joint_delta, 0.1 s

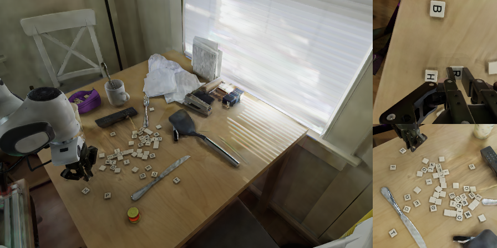R joints 51 16 -7 -162 31 178 71, 275 197 37, -1 -1 -100, 84 54 -1, 17. Camera 352 -373 732, 33 63 -70, 88 -48 -1

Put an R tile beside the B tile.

R541485537471546523565483
